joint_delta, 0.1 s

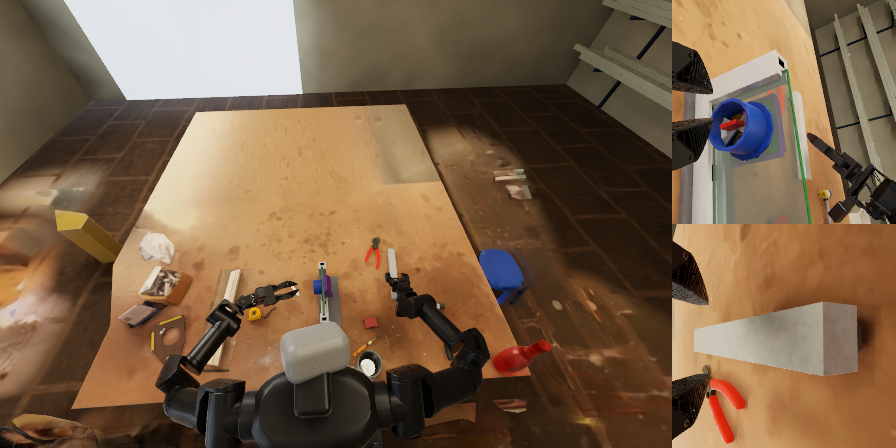R joints -33 -62 49 -94 96 -19 33, 586 -396 71, 77 -8 -64, 11 99 0, 60. L joints -25 53 -42 -91 29 -11 -38, 503 113 155, 38 -88 -30, -91 -30 -30, 20. Camera -49 -51 1307, 63 -3 -78, -6 -100 -1

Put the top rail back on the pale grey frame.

R495513503519510499492499 L500500500500500500500501
